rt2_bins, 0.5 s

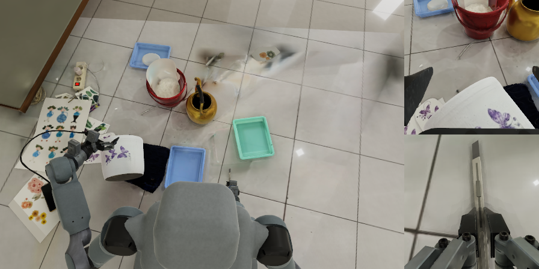R 269 -165 12, 56 -1 -83, -1 -100 0, 9. L 420 453 379, 75 -31 -58, -38 -92 0, 101. Camera 27 -6 1500, 34 1 -94, 6 -100 1

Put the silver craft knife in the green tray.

0 129 129 128 128 127 127 255 128 128 128 128 128 128 0
